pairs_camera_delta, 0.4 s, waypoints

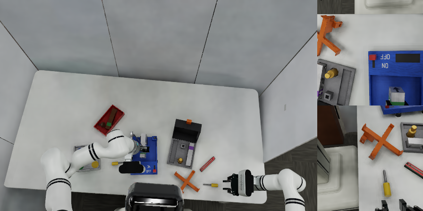R 301 354 1222, -51 27 81, 9 -93 37, 26. L -71 203 1231, 21 25 95, -98 5 21, 22. Camera 1323, 0 -37 -93

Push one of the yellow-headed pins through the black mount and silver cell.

R: position x=+0 y=+0 z=+0 grip=-1 | L: position x=+1 y=+5 z=+9 rotation rx=+0.1 ry=-1.0 rz=-2.6 grip=-13
